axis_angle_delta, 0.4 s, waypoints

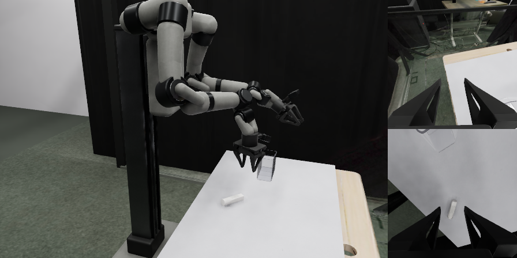R 375 -75 114, 1 1 -100, 89 -46 1, 50. L 535 283 190, 84 -22 -50, -26 -97 0, 49. Base. Camera 523 -1132 644, -30 89 -34, 95 32 0

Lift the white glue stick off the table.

right position: -2.8 -5.8 -4.8; rotation: -0.05 0.07 -1.00 14.4; gripper: 5.0
left position: 0.0 0.0 0.0; rotation: -0.30 0.63 0.72 0.1; gripper: 5.0
base: 0.0 0.0 0.0
